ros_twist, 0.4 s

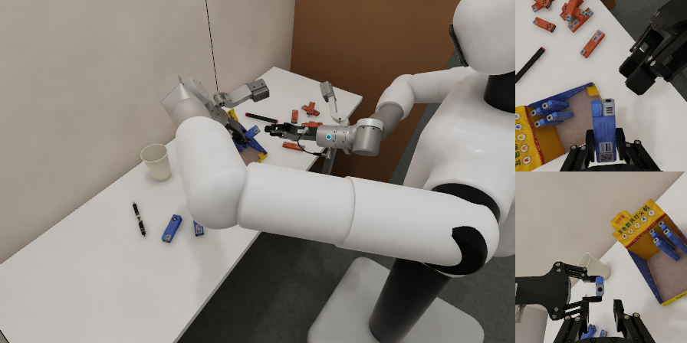R 443 24 223, 94 26 -24, -3 -63 -78, 29. L 506 67 197, -3 -62 -79, -88 39 -27, 25. Camera 64 535 750, 44 -51 -74, -77 -64 -1

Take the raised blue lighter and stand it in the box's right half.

right_twist: {linear: {x: 0.000, y: 0.000, z: -0.001}, angular: {x: 0.00, y: 0.00, z: 0.00}}
right_gripper: {position: 0.030}
left_twist: {linear: {x: 0.000, y: -0.001, z: 0.001}, angular: {x: 0.00, y: 0.00, z: 0.00}}
left_gripper: {position: 0.000}
